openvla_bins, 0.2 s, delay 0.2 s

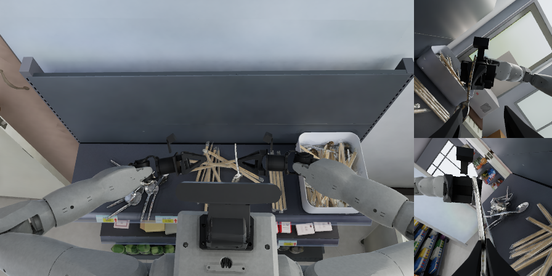R 118 81 1207, -99 -3 16, 16 -26 95, 5. L -16 71 1182, 98 -19 -5, -3 13 -99, 44. Camera 1330, -2 -46 -89

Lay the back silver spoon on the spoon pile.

121 131 127 123 124 131 0 128 128 128 128 129 128 126
